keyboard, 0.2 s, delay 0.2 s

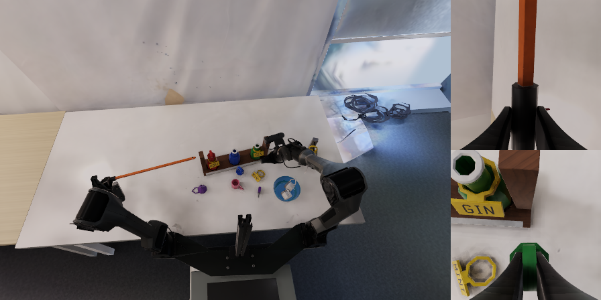R 198 939 522, -13 92 37, 94 0 33, 9. L -524 912 401, -14 43 89, 12 90 -42, 20. Camera 1031, -2 86 52, 100 3 0

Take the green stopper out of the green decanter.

R> d3 f9 s2 x5 L> x20
